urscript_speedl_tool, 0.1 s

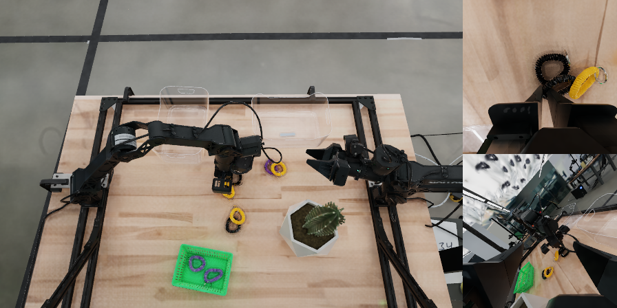R 201 818 356, -97 0 25, 18 72 67, 80. L -42 1008 385, -2 100 -1, -11 -1 -99, 7. Camera 1024, -2 91 41, 100 2 0

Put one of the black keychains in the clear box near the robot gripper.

speedl(in_tool([0.000, 0.000, 0.000, 0.00, 0.00, 0.00]), a=5) # right
rq_move(0) # right
speedl(in_tool([0.000, 0.003, -0.196, 0.03, 0.19, -0.40]), a=5) # left
rq_move(255) # left
